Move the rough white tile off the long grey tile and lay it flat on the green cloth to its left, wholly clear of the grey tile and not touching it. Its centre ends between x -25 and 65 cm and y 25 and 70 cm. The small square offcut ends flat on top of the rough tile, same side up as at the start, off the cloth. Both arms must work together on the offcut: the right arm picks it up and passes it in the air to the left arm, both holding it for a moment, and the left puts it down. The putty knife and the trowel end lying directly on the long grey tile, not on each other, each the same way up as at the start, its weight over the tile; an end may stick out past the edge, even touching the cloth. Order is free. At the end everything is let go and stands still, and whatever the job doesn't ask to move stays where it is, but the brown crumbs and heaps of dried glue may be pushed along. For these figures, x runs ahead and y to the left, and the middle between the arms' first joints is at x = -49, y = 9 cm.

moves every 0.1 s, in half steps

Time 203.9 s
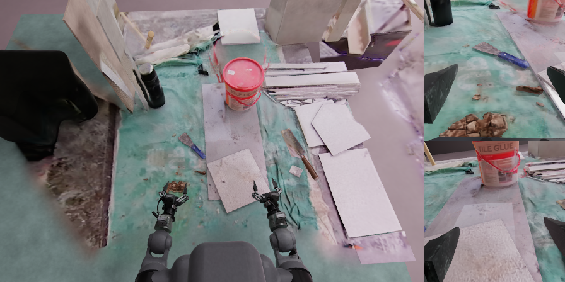C564 R557799341483526595598500518089e586775178 L451802335514527595599500486089e431776174

R500504498498496498500 L504506510490498500463
R502510494494492498500 L507512520482496501464
R504516492492488496500 L516504535476496501472
R506518490490486494500e560480511 L520508541470496501490e486554593
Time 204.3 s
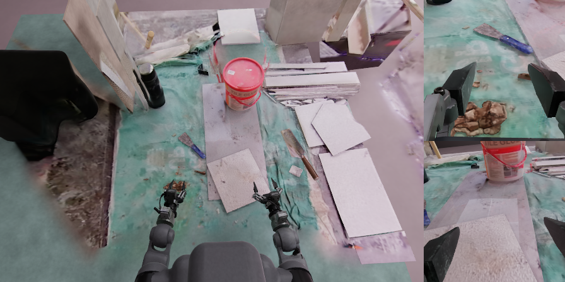C564 R557800340478529593597500523089e589774178 L452806337511541591599499488054e431781180

R507524488488484491500e565476513 L522502547470494501500e398532634
R507526486488482489500 L522504549470496503500
R509526486488482491500 L522510549468498507500
R511526486486484491500 L518518551464494506500e360442724
